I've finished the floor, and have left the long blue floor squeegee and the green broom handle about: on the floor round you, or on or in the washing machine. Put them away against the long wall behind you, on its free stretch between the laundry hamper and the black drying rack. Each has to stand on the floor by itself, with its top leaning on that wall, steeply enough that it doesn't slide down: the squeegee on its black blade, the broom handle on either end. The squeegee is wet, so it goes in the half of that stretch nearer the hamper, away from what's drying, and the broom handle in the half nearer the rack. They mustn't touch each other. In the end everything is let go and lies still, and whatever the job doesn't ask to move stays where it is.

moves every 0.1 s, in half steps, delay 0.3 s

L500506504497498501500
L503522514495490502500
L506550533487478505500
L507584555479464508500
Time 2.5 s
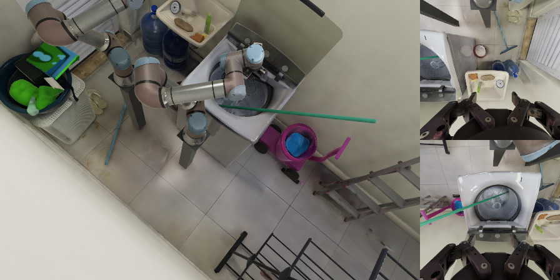C570 R610786448531588536422502563087 L470789562529589536421500562087

L505622576470448513500
L494662595464432517500
L478702608458418523500
L456738614452404525500
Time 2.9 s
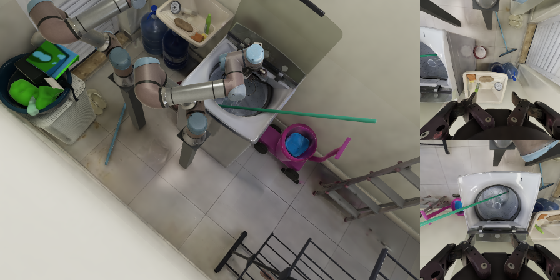C570 R610786448531588536422502563087 L471795566524591534417501555087

L458694589463422521500
L436718584459414524500
L411744575458406528500
L424698557466424523500
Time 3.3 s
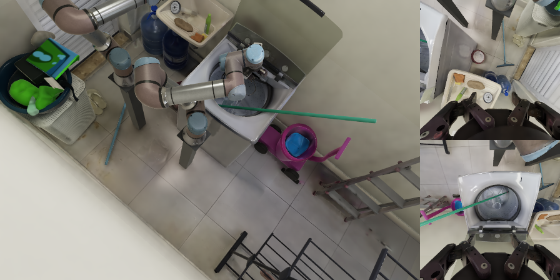C570 R610786448531588536422502563087 L470813576509596525405501531087

L397732547462412527500
L372756530461404531500
L393708517467422525500
L368734498465412531500
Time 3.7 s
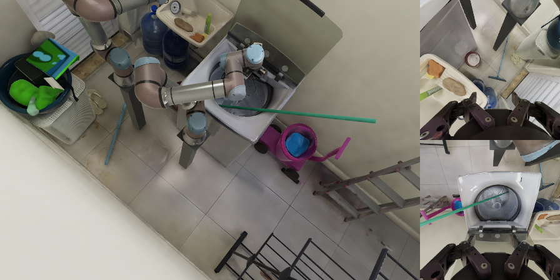C570 R610786448531588536422502563087 L461843588491599506401492491087

L350750475461406536500
L377702473468424530500
L359718449466418533500
L352722424465416537500
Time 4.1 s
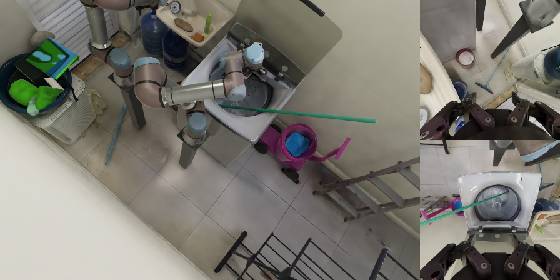C570 R610786448531588536422502563087 L447871590481597486412477459087

L381674432472434529500
L376680413469430532500
L379674396468430534500
L379670381467430536500
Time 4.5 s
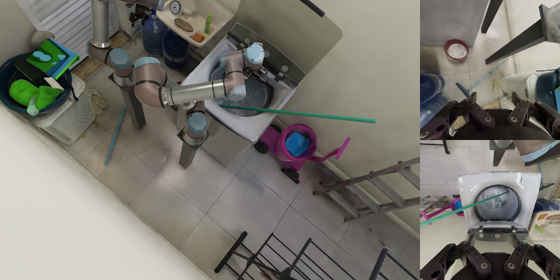C570 R610786448531588536422502563087 L430897585476590465435458437087

L389656377468436534500
L407630386472446529500
L434596411479460524500
L458562441487474516500
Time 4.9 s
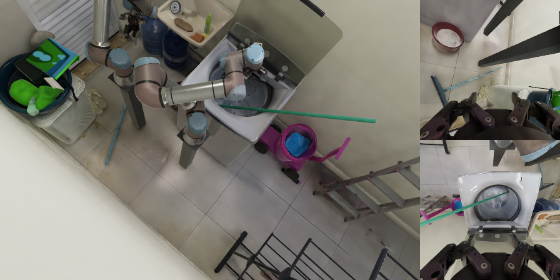C570 R610786448531588536422502563087 L415918574477581446461442428087

L476534464492484509500
L488518482496492505500
L495508491
L497504497
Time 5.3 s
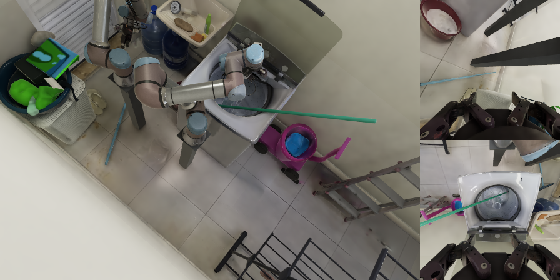C570 R610786448531588536422502563087 L407931563480574435480432429087

hold
hold
hold
hold
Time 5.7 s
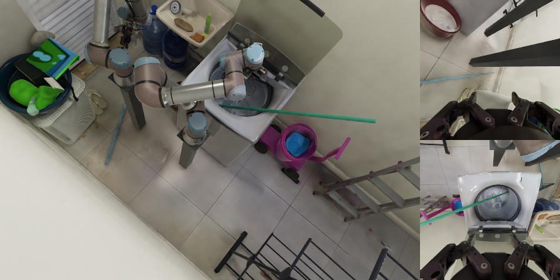C570 R610786448531588536422502563087 L405933561480572433484431430087

L501506507502498501500
L504524521506494502500
L506554542511488505500
L509592567518480510500
L510632593525472513500
L510672615532464516500
L508712629540454519500
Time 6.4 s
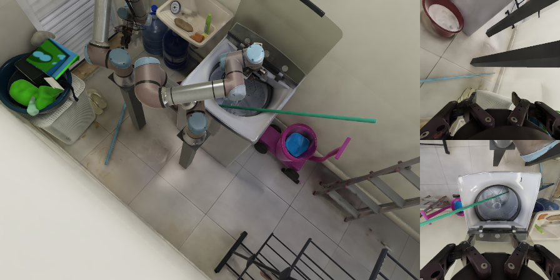C570 R610786448531588536422502563087 L405936563481573434487432428087

L504748639545446521500
L502700607536456518500
L497722605539450516500
L491746598541444515500
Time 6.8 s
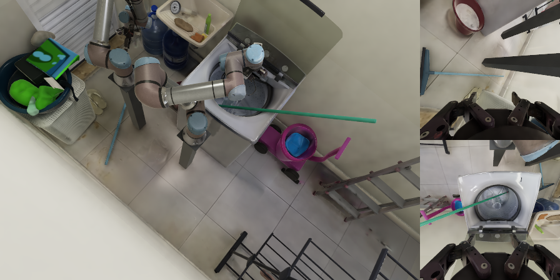C570 R610786448531588536422502563087 L407955576485580442502441419087

L492698575532454511500
L485730572538446512500
L479756560540438513500
L483708545533450510500
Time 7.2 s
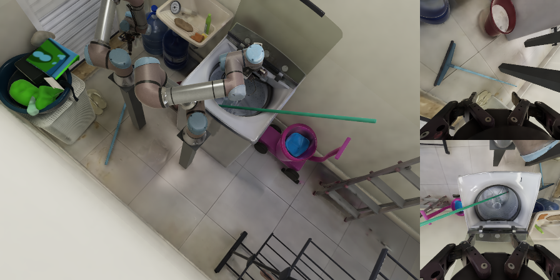C570 R610786448531588536422502563087 L406982590490588453524456413087

L476734531537442509500
L470750513542436509500
L476700505534448506500
L471716486537440505500
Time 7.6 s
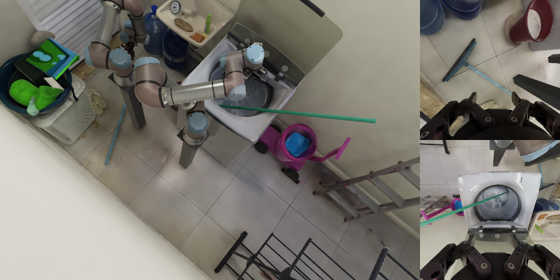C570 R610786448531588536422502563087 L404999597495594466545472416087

L467722464540436504500
L463734439543428501500
L461732414545424497500
L461716392544424495500
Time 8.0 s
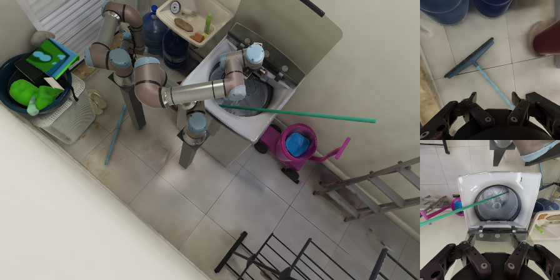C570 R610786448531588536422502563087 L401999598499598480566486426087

L463688378542428494500
L469658369538434492500
L474628372534440493500
L479600380530450491500
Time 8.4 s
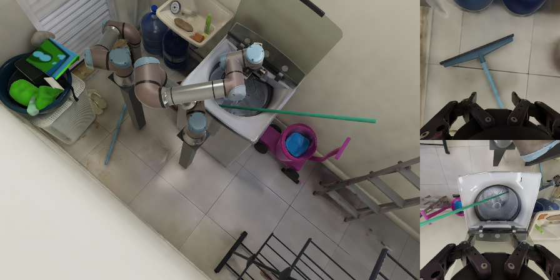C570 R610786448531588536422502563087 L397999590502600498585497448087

L484572400523460492500
L490548426518472494500
L494528452510482496500
L497516472507490499500
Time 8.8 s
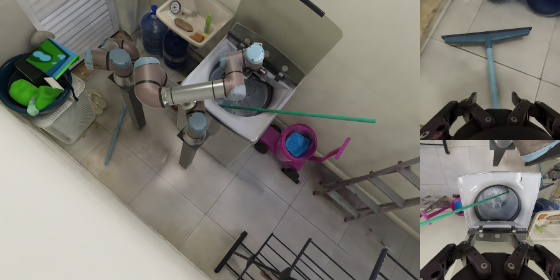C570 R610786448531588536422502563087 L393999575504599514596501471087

L499508487503494499500
L500504496
hold
hold
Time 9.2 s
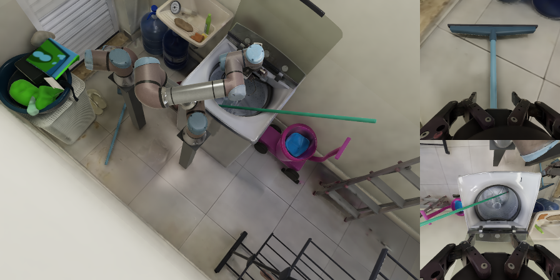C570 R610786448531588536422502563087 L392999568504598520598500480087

hold
L501512503
L502524505
L502534505
